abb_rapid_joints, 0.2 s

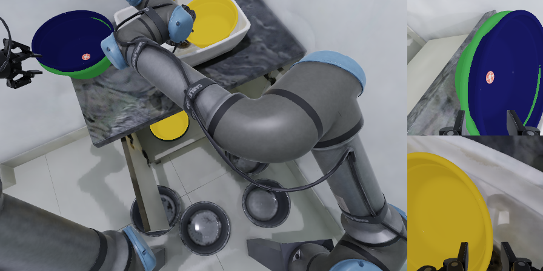R joints -51 -142 -48 -76 58 167, 817 2 131, 34 -40 -85, -68 52 -52, 38. L joints -50 -112 -102 -35 53 -32, 690 498 176, 62 -26 -74, 67 -31 68, 47. Camera 155 4 752, 38 -4 -93, -9 -100 0
T_ROB_R: MoveAbsJ [-50.9,-142.3,-48.5,-76.3,57.8,166.7], vmax, fine, tool0;
T_ROB_R: g_MoveTo 38.0;
T_ROB_L: MoveAbsJ [-50.4,-111.8,-102.5,-34.9,53.0,-32.5], vmax, fine, tool0;
T_ROB_L: g_MoveTo 47.5;

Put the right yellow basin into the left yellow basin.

T_ROB_R: MoveAbsJ [-51.3,-142.8,-49.4,-74.6,57.8,166.2], vmax, fine, tool0;
T_ROB_R: g_MoveTo 38.3;
T_ROB_L: g_MoveTo 47.7;
